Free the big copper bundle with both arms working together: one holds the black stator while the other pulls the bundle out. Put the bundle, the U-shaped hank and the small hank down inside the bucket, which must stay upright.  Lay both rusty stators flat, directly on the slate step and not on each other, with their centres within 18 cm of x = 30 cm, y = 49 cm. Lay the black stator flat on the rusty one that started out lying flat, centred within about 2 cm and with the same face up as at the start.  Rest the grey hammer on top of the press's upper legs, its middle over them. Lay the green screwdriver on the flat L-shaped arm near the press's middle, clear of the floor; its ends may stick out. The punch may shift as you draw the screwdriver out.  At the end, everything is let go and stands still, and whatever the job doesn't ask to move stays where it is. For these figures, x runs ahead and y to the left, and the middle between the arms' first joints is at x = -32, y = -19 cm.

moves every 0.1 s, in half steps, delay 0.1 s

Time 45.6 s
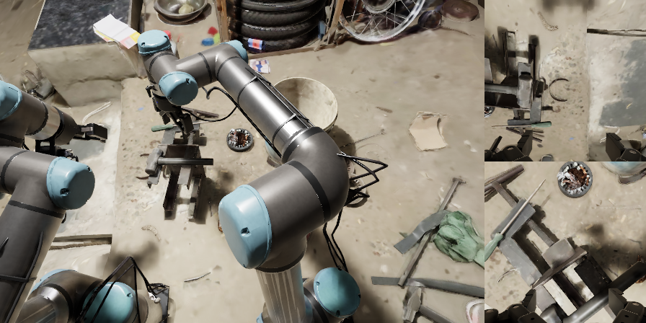C556 R447680397498600497576499435088 L399648364496589545400499494087

R592530389504492498500
R615546359504490498500
R632562336504490498500
R641578320504488498500
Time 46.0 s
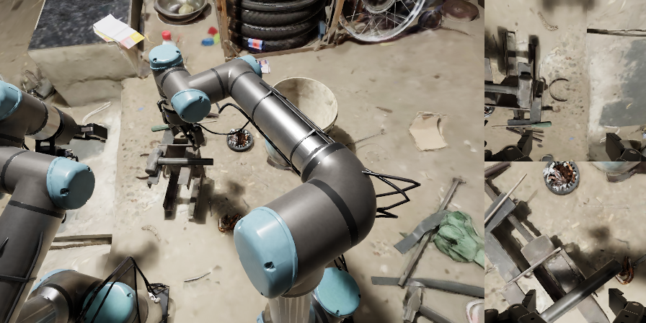C556 R457683385499600497578500437088 L399648364496589545400499494087

R644592311504488498500
R637602315504488498500
R624604329504490498500
R605594353504492498500
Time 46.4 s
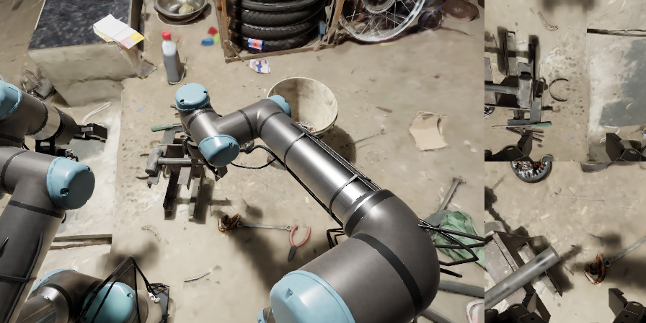C556 R474693363499600499581500441088 L399648364496589545400499494087

R579576389502494499500
R552550427
R530530459
R515516478
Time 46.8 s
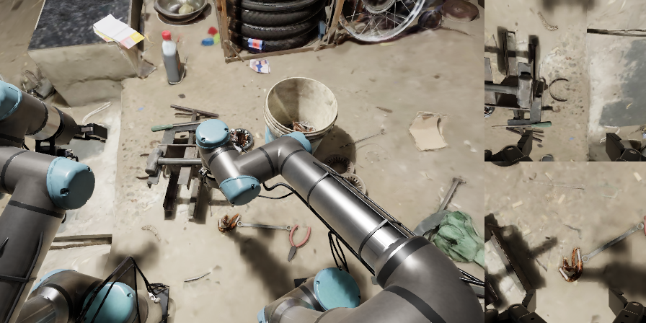C556 R484702348500600500582500443088 L399648364496589545400499494087

R509508491
R504504495
hold
hold
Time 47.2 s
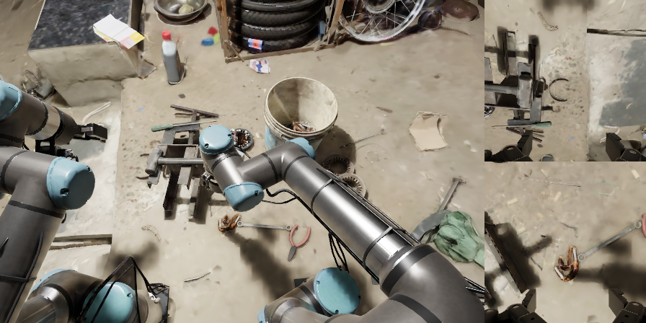C556 R486703346500600500583500444088 L399648364496589545400499494087

R499516503
R496554509
R493606513
R495656512
R497684504
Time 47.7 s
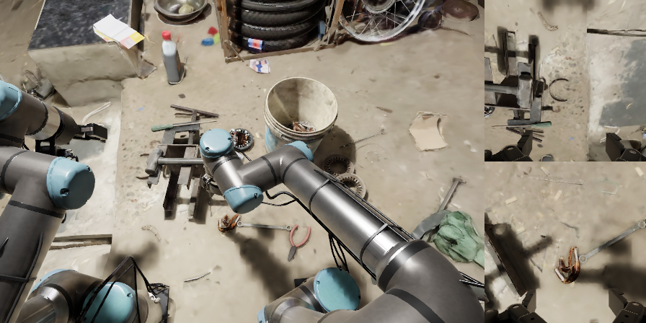C556 R485709347500600500583500444088 L399648364496589545400499494087

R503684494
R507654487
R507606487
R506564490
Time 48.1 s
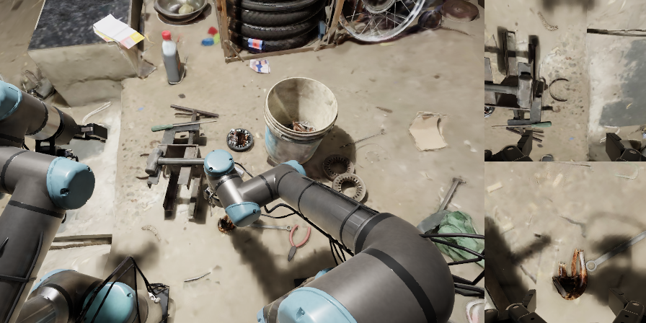C556 R485730347500600500583500444088 L399648364496589545400499494087

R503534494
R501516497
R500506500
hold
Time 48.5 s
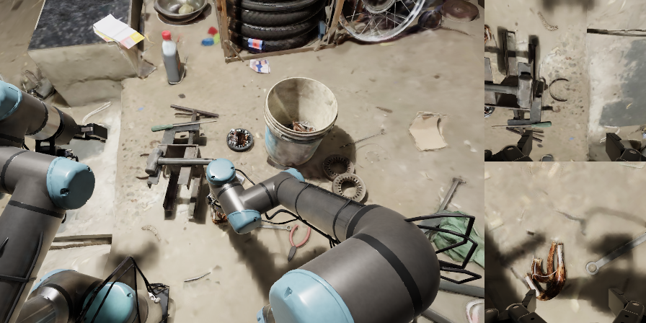C556 R486736346500600500583500444088 L399648364496589545400499494087

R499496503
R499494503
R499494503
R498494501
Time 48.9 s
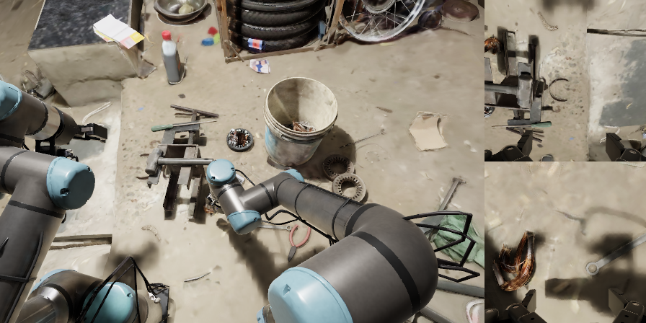C556 R486737346500600500583500444088 L399648364496589545400499494087

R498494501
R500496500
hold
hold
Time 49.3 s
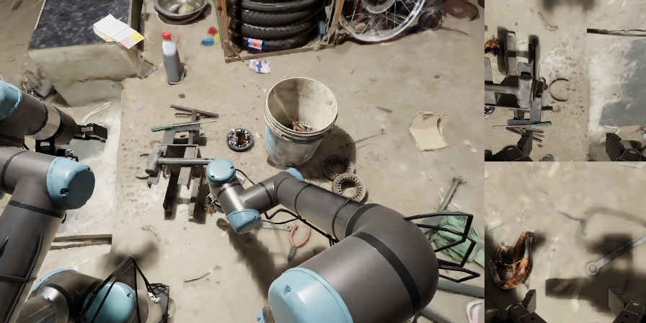C556 R486736346500600500583500444088 L399648364496589545400499494087

hold
R494502506501508502500
R488504511501518502500
R479506520502530504500
R473508526503540505500
R475508525503536505500
R471508527503540505500
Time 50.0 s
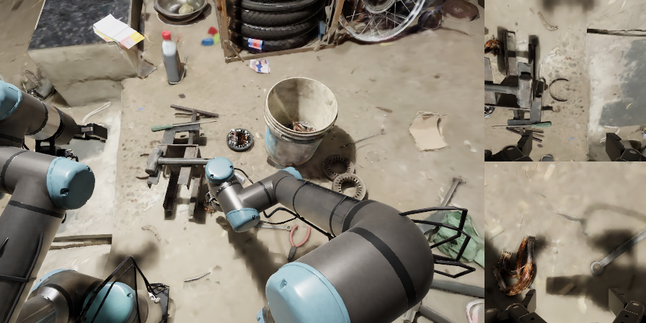C556 R484737348499600501576501435088 L399648364496589545400499494087

R470508530503542505500
R473508526503538505500
R471508527503540505500
R470508530503540505500
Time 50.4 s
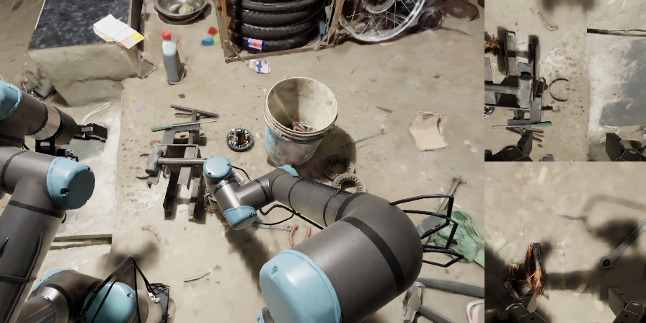C556 R481737352497600502564504423088 L399648364496589545400499494087

R470508530503538505500
R471508531502534504500
R473508530502530504500
R474508528502526504500
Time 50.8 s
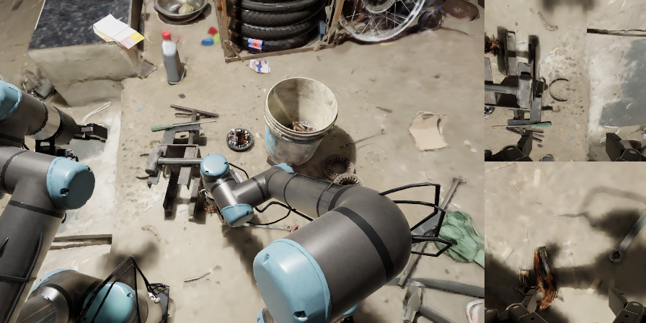C556 R478738355496600504551506414088 L399648364496589545400499494087

R477506526502522504500
R478506523502520504500
R482506521501518502500
R483506518501514502500
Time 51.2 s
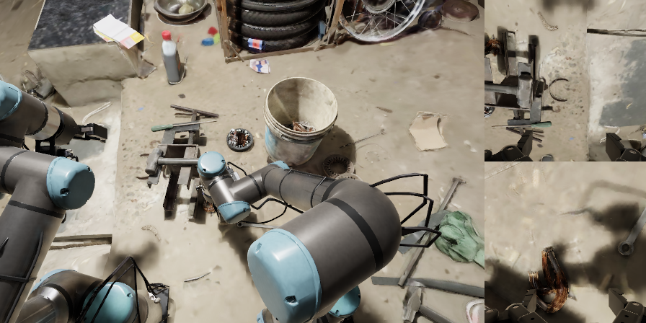C556 R475739358495600505542507410088 L399648364496589545400499494087

R484506517501512502500
R486504517501510502500
R488504516501508502500
R489504513
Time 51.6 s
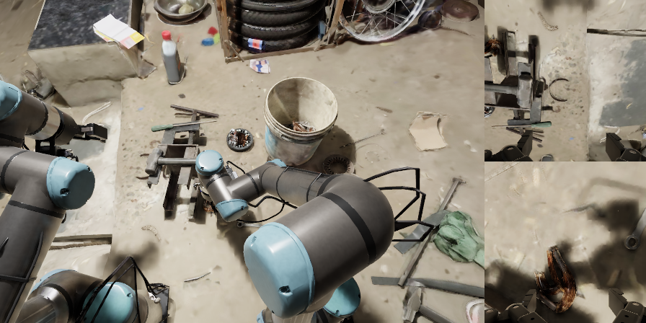C556 R473739361494600506537508407088 L399648364496589545400499494087

R491504512
R491504509500504500500
R491504509
R493504508
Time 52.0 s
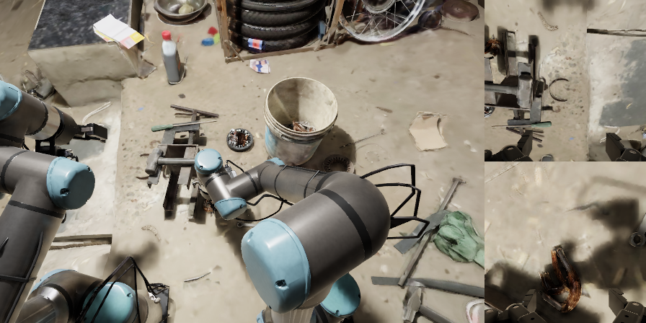C556 R472740362494600506535508407088 L399648364496589545400499494087

R493502508500504500500
R495502507
R495502507
R494502506
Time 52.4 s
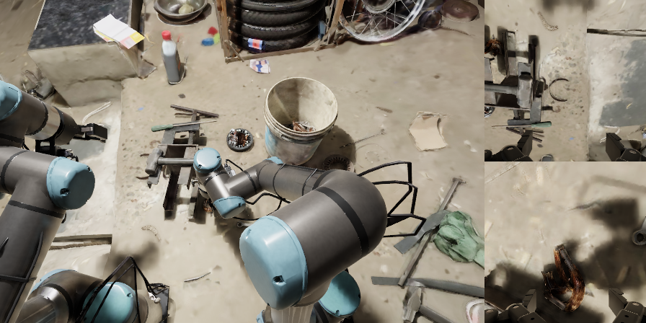C556 R472740363494600506534508406088 L399648364496589545400499494087

R494504506500502500500
R494504506
R494504506500504500500
R495504507
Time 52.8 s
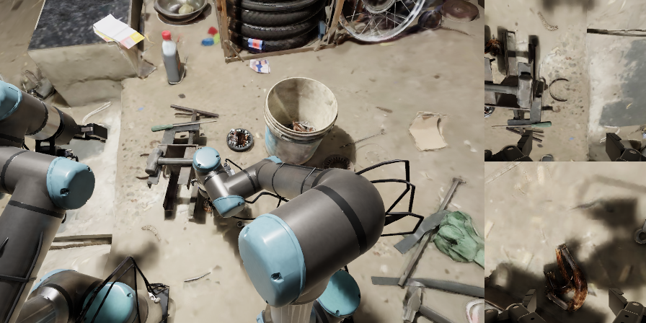C556 R471740364494600507533508406088 L399648364496589545400499494087

R495502507
R495502507
R496502505
R496502502
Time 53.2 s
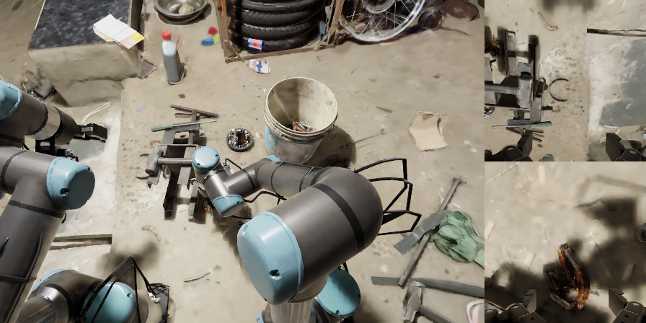C556 R471740365494600507532508405088 L399648364496589545400499494087

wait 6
R501502502
R501504502
R501506502
R501506502
R500508500
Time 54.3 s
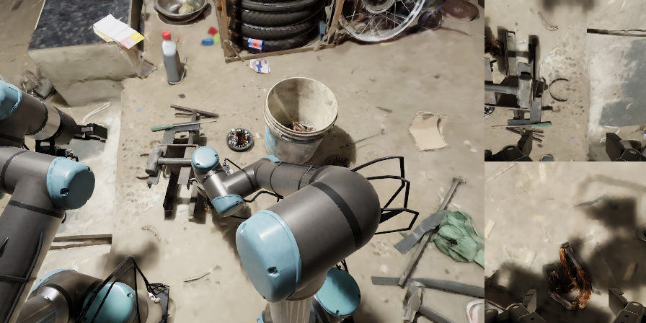C556 R470741365494600507531508405088 L399648364496589545400499494087

R502508499
R502508499
R502508499
R502508499
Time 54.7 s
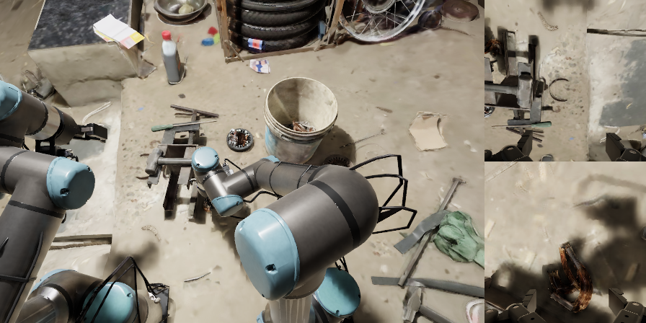C556 R470742365494600507531508405088 L399648364496589545400499494087

R502508499
R502508499
R502510499
R502510499
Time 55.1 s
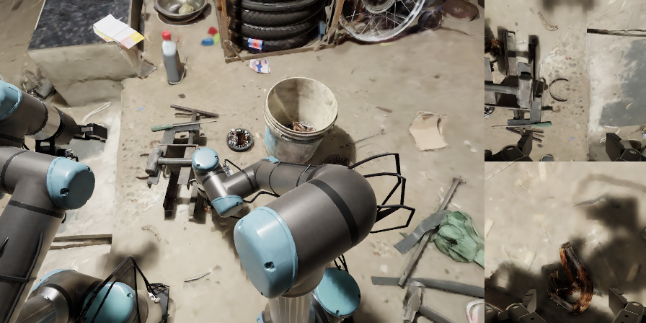C556 R470742365494600507531508405088 L399648364496589545400499494087

R502510499
R502510499
R502510499
R500510500
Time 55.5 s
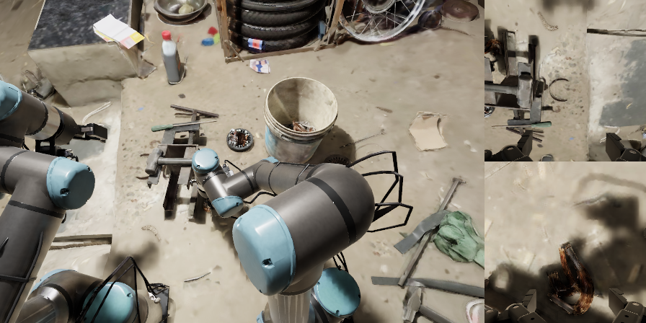C556 R470744365494600507531508405088 L399648364496589545400499494087

R500510500
R500510500
R502508499
R502508499
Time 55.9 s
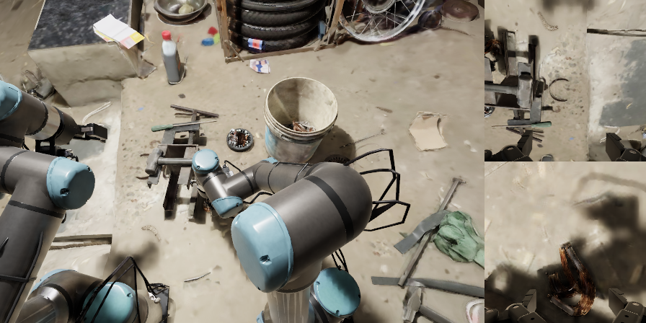C556 R470745366494600507531508405088 L399648364496589545400499494087

R501508497
R501510497
R501510497
R502510499
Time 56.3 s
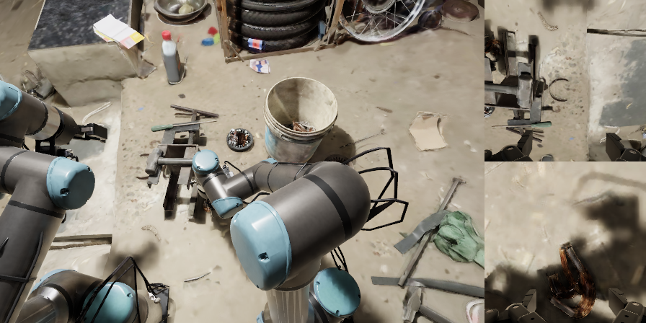C556 R470745366494600507531508405088 L399648364496589545400499494087

R502510499
R500510500
R500510500
R502508499
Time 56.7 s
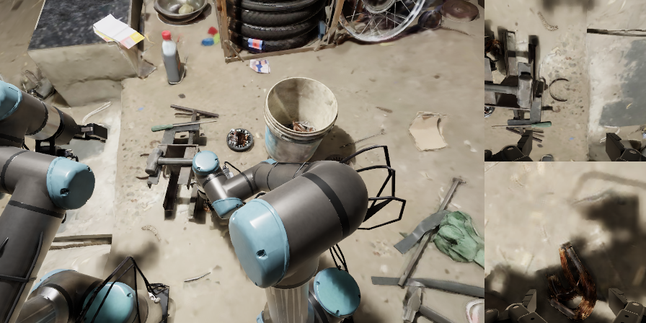C556 R470746366494600507531508405088 L399648364496589545400499494087

R502508499
R502508499
R501508497
R501506497498500501460
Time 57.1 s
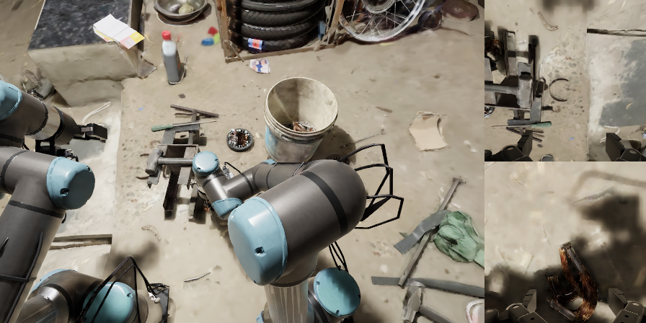C556 R470747366494600507531508405088 L399648364496589545400499494087

R501504497498500501460
R501504497498500501460
hold
R502502499500500500460
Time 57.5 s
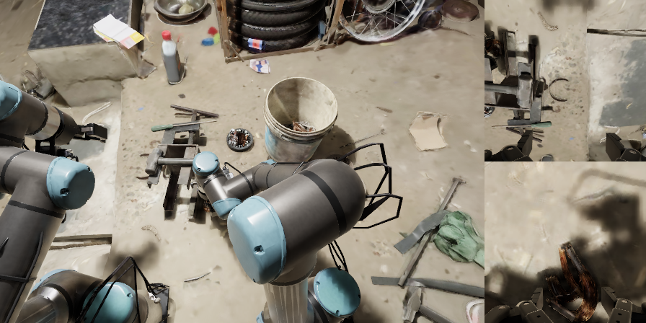C556 R469748366494600507531508405066 L399648364496589545400499494087

R502502499500500500460
R502502499500500500460
R502502499500500500460
R500500500500500500460
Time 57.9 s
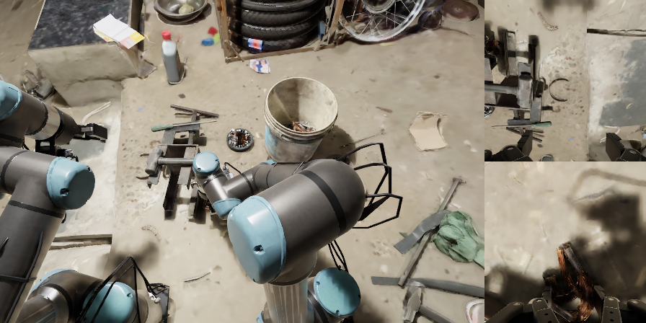C556 R469748366494600507531508405053 L399648364496589545400499494087

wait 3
R512478489
R526456477
R553426455
R577402440
R585374447
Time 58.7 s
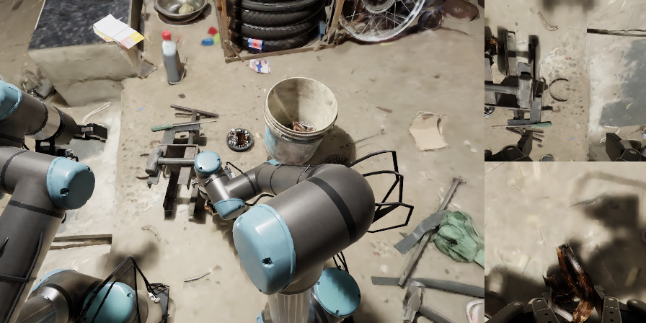C556 R472743363494600507531508405053 L399648364496589545400499494087

R586352458
R582336472
R563372482
R558364489
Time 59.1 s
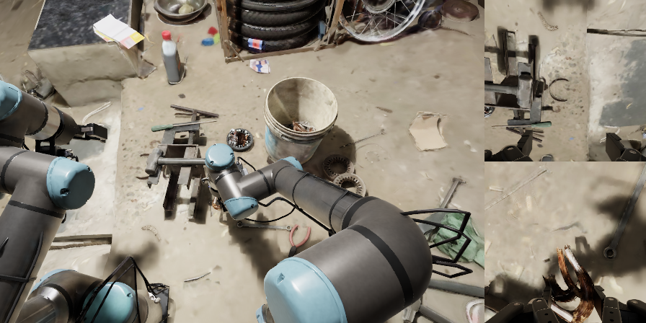C556 R482727358494600507531508405053 L399648364496589545400499494087

R551378493
R550380496
R537410496
R526438497
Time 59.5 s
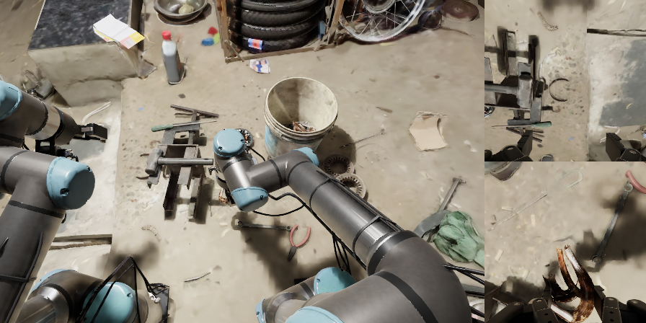C556 R489712358494600507531508405053 L399648364496589545400499494087

R515464499
R508482498
R504490498
R502494499
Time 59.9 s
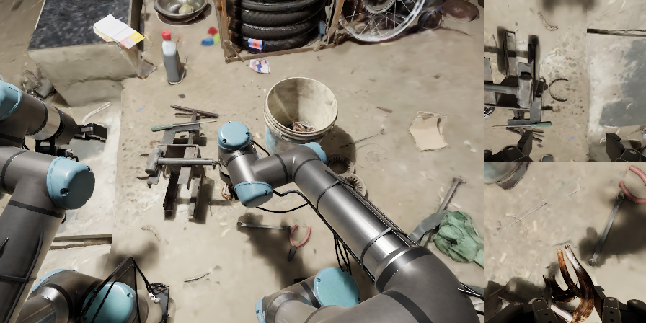C556 R491706357494600507531508405053 L399648364496589545400499494087

hold
R502492508
R506478533500502500490
R516458568499506498490
R528434612498508496490
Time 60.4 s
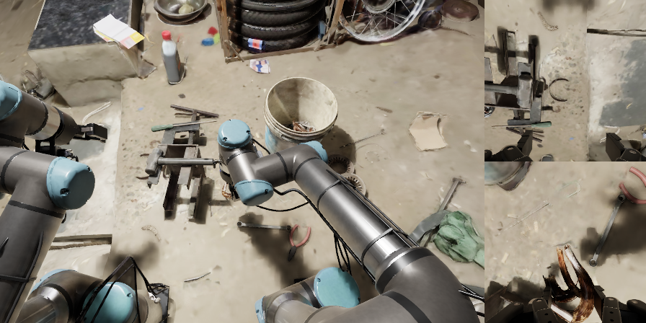C556 R491705359494600507531508405053 L399648364496589545400499494087

R547408654496512497490
R570388689495516496490
R596370716495518496490
R581398672495514496490
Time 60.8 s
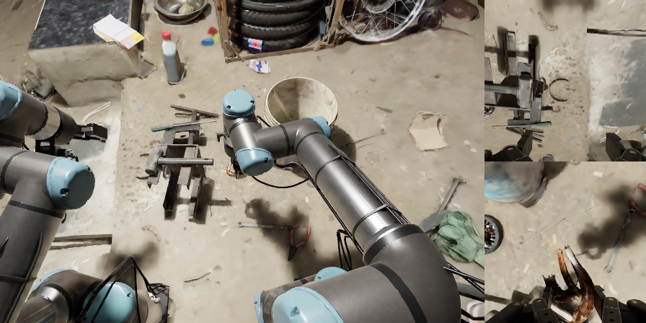C556 R496695375495600506527507404053 L399648364496589545400499494087

R603392679495516496490
R624388683495516496490
R650380694495518496490
R625404653496514497490
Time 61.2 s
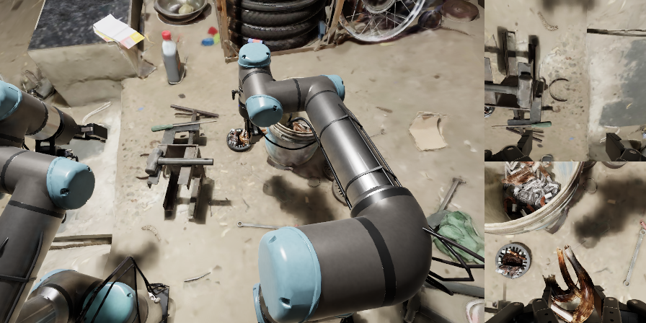C556 R508681398498600504520505402053 L399648364496589545400499494087

R640406647495516498490
R649410638495516498490
R660412632494516497490
R659418619494514497490
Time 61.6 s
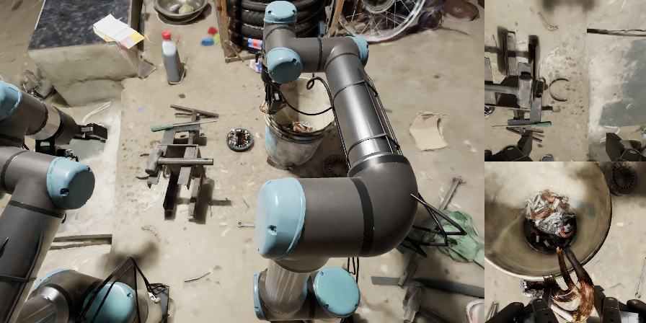C556 R525669417499600502514503401053 L399648364496589545400499494087

R642432596495512498490
R611450567496510497490
R575468542497506499490
R545482524
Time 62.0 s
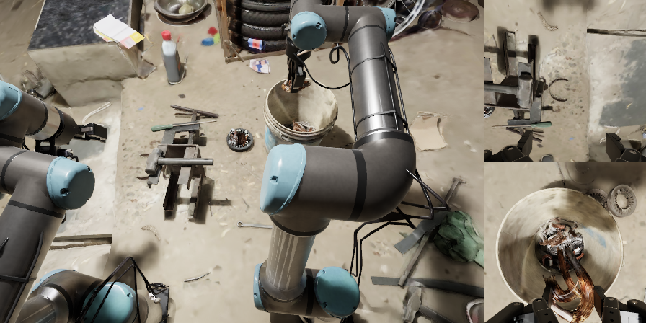C556 R542660430500600500508500400053 L399648364496589545400499494087

R523492513
R512498505
R505500502
hold
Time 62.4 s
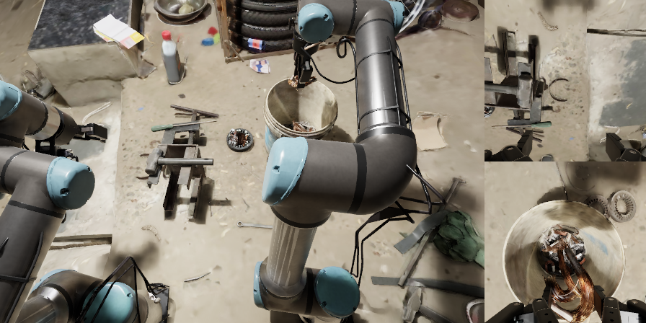C556 R546658432500600500507500400053 L399648364496589545400499494087

R503516505
R504558516
R504620529
R506690537
R505750534
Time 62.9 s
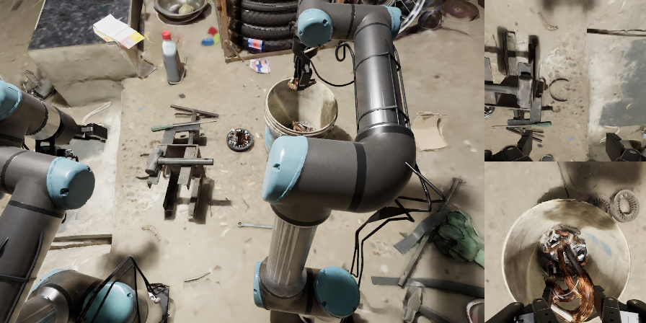C556 R546664434500600500507500400053 L399648364496589545400499494087

R503710523
R502734508
R499744489
R496752472
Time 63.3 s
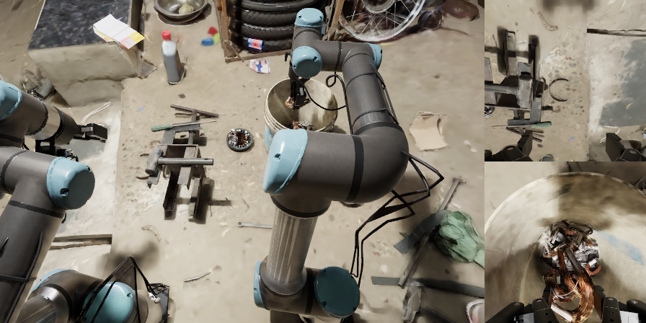C556 R547691437500600500507500400053 L399648364496589545400499494087

R495736462
R494686460
R496626468
R498574479
